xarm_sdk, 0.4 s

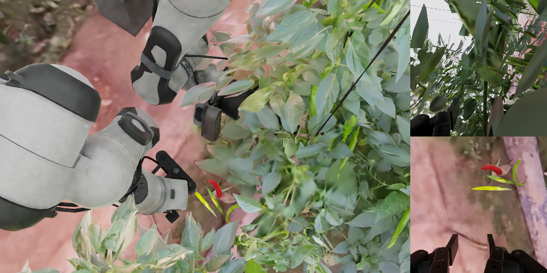R 399 -177 141, 7 8 -99, 98 -21 5, 43. L 572 77 400, 99 1 10, 10 -18 -98, 46. Camera 566 -231 1431, -13 19 -97, 82 57 0
right.set_servo_cartesian([399.3, -177.5, 140.5, 177.1, -5.4, 78.0])
right.set_gripper_position(415)
left.set_servo_cartesian([571.7, 77.3, 400.4, -84.1, -10.2, -90.5])
left.set_gripper_position(443)

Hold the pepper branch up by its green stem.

right.set_servo_cartesian([395.9, -177.7, 141.0, 177.3, -5.3, 77.7])
right.set_gripper_position(416)
left.set_servo_cartesian([649.5, 76.5, 392.3, -84.1, -9.9, -90.9])
left.set_gripper_position(350)
